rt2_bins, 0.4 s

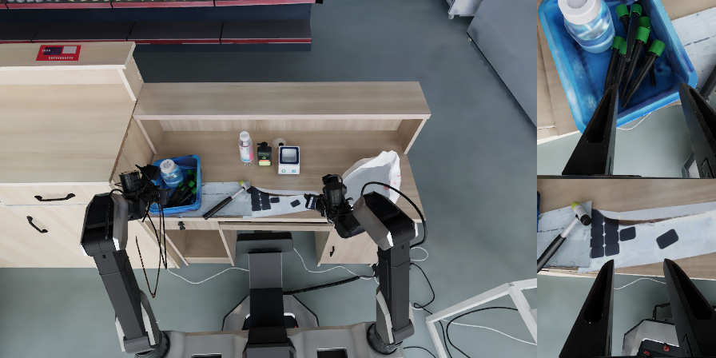R 434 -164 200, 73 37 -58, 7 -88 -47, 34. L 479 360 217, 72 -21 -66, -30 -95 -2, 44. Camera -114 -12 1153, 55 0 -83, -3 -100 -2

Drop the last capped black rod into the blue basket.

1 128 128 128 128 128 128 172 128 128 128 128 128 128 147
